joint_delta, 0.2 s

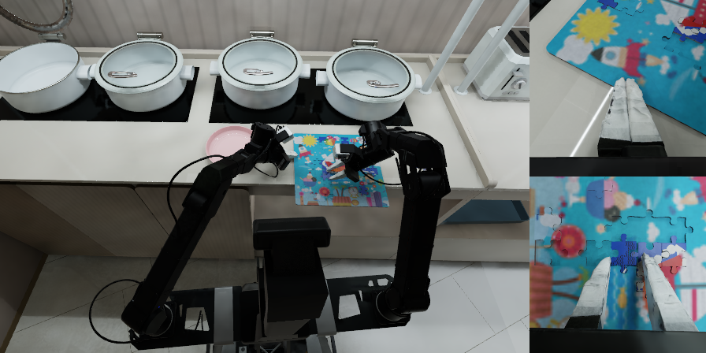R joints 0 127 -90 44 42 -81, 395 -215 26, 9 67 -74, 99 -10 3, 34. L joints -36 152 -119 0 -27 17, 489 -102 15, 36 -79 -50, -91 -41 -1, 0. Camera -113 44 809, 54 -4 -84, -6 -100 0

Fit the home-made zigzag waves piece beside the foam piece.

R506501500498499508466 L500503492510504498500
